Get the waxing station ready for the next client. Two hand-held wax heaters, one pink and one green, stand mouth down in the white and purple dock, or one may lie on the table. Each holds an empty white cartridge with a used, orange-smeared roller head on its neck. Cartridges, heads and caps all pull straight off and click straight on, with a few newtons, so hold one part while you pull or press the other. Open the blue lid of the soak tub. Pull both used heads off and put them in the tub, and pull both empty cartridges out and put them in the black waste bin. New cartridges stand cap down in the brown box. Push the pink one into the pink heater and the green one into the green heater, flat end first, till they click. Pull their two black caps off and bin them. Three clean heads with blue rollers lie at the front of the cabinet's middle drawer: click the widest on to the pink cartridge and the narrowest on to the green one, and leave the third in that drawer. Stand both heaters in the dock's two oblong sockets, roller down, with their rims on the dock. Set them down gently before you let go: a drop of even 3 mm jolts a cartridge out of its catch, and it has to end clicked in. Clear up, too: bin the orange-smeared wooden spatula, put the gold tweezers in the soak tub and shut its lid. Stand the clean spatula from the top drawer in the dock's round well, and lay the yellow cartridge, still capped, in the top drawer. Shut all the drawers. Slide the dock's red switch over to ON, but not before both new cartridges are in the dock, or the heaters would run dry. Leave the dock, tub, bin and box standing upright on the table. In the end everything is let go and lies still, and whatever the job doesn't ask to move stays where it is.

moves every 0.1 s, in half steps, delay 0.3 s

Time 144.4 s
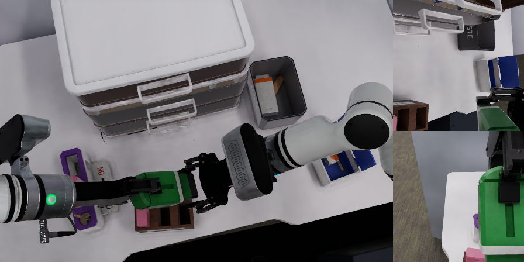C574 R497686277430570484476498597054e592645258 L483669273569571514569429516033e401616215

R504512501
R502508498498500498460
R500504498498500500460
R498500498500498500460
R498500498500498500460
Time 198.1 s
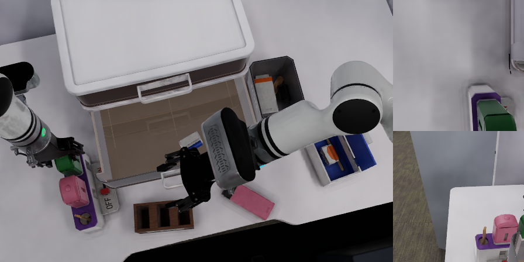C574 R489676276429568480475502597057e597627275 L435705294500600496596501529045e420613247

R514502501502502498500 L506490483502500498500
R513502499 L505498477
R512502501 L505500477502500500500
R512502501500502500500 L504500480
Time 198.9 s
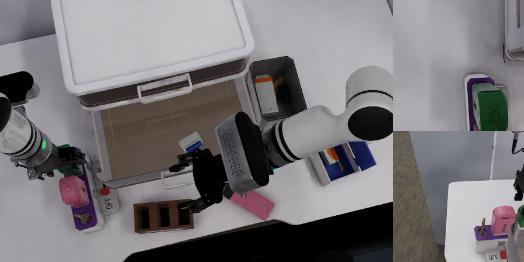C574 R494677276430569482477502597057e601627273 L437702288501600498596500529045e415612242

R506500499502502500500 L501500488502500500500
R506500499 L501500488
R506500499 L500500490
R506500499 L500498492
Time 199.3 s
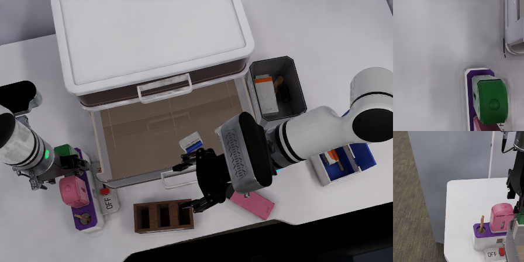C574 R495677276430570483478501598057e602627272 L438702285500600498596500529045e413613240

L500498492
R502500500 L500500492
R502498500 L500500492
R504498501500502498500 L499500494502500500500
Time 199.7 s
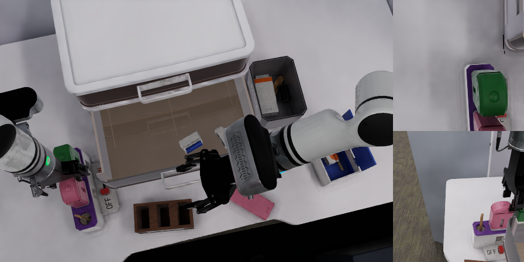C574 R497678276430570484478501598057e604627271 L439702283500600499596500529045e412613239

L499500496
R502500500 L499498496
R502500498 L499498496
L499500496
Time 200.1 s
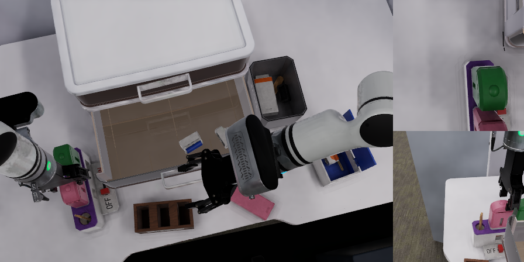C574 R497678276430570485479501598058e604627271 L439702281500600499596500529045e411613237

R502500498 L499500496
L499498496
R502500498 L499498496
R504500499 L498496498
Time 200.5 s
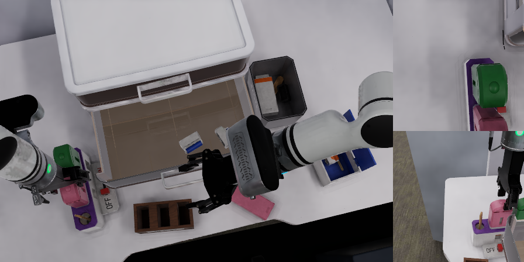C574 R498678276430570485479501598058e605627271 L440702280500600500596500529045e410613237

R506502499 L498496500
R506500501 L498494500
R506500501 L498492502
R506500501502502500500 L498492502
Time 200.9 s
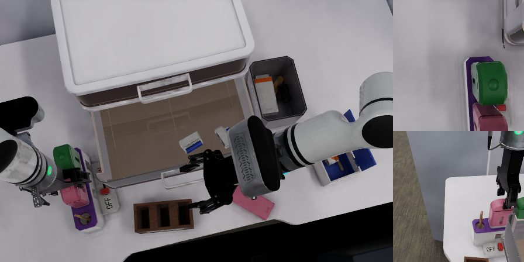C574 R498678276430570485479500598058e605627271 L440702280500600500596500529045e410613236

L500494502
L502494502
L502496502
L501496504
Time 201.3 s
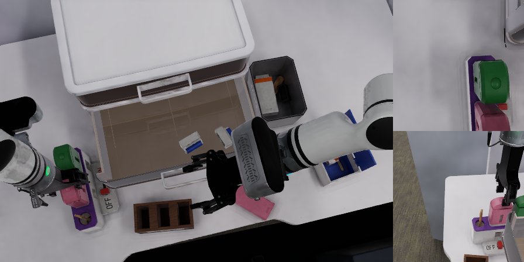C574 R499678276430570485479500598058e606627270 L439702279500600499596500529045e410613236

L501496504
hold
hold
hold
hold
